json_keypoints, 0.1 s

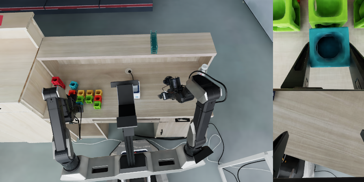R 326 -256 140, 54 18 -82, 22 -97 -6, 106. L 356 353 26, 64 -6 -76, -11 -99 -1, 44. Camera -190 -30 1108, 50 -3 -87, -10 -99 -2
{"right": {"points": [260.7, -277.1, 238.4, 311.9, -194.6, 143.9, 339.7, -317.2, 135.9]}, "left": {"points": [279.3, 360.4, 117.1, 353.0, 320.8, 25.4, 359.8, 384.6, 25.7]}}

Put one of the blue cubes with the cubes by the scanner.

{"left": {"points": [279.9, 360.3, 113.2, 355.1, 327.9, 22.0, 360.4, 377.7, 22.4]}}
